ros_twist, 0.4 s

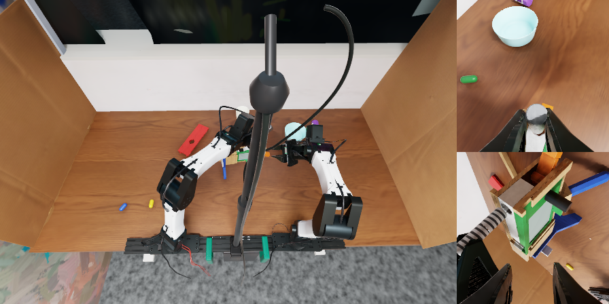R 324 -168 209, 41 68 -60, -75 -12 -65, 27. L 383 -127 218, 39 -71 -59, -88 -48 -1, 12. Camera -184 42 995, 55 -2 -84, -2 -100 1

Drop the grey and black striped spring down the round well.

right_twist: {linear: {x: 0.000, y: 0.000, z: 0.000}, angular: {x: 0.00, y: 0.00, z: 0.00}}
right_gripper: {position: 0.027}
left_twist: {linear: {x: 0.001, y: 0.007, z: -0.028}, angular: {x: -0.02, y: 0.01, z: 0.01}}
left_gripper: {position: 0.000}
